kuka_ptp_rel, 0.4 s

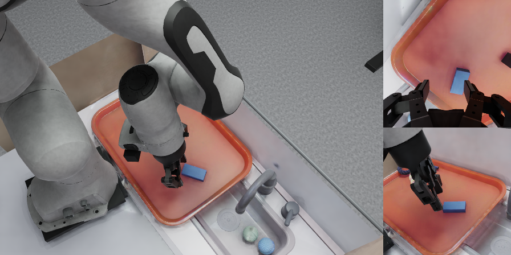R joints 4 -5 -12 -167 144 193 19, 206 -106 85, 13 -13 -98, 60 80 -3, 54. Camera 74 -398 845, 25 43 -87, 87 -49 0

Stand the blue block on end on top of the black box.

PTP_REL {A1 0.22, A2 1.02, A3 2.38, A4 1.29, A5 1.51, A6 0.75, A7 6.72}
GRIP(53.9)
